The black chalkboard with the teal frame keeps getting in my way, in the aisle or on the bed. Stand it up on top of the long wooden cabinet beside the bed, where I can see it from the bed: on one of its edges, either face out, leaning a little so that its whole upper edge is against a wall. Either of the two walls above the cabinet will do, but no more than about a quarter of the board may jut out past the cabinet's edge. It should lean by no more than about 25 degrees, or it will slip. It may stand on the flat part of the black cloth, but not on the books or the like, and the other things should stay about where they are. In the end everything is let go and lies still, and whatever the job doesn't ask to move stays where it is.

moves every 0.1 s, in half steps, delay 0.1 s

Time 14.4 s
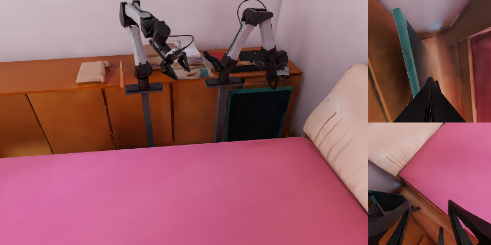C537 R498631501563567460432522430071 L639705600532595497492499400000

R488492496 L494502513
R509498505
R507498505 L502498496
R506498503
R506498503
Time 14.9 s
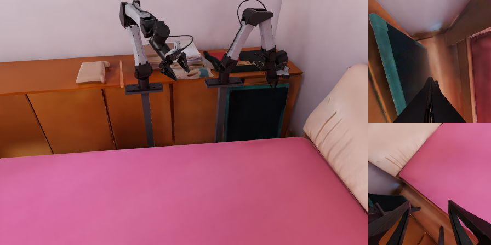C537 R496630500561568459429522433071 L638706602533595498496499400000

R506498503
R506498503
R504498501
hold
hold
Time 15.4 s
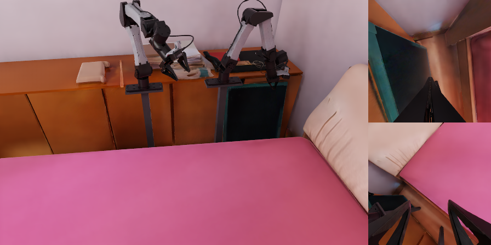C537 R496630500561568459430522432071 L638706602532595498496499400000

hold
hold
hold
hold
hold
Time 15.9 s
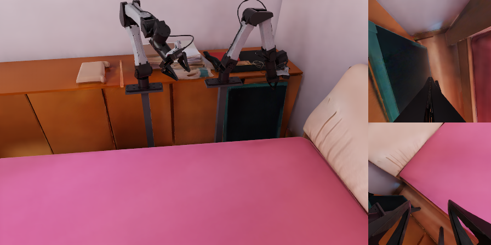C537 R497630500561567459430522432071 L638706602532595498496500400000

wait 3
L491500505506498499540
L483498508512496500540
L463498517525494497540
L449496524535490496521
L441496537541488495514
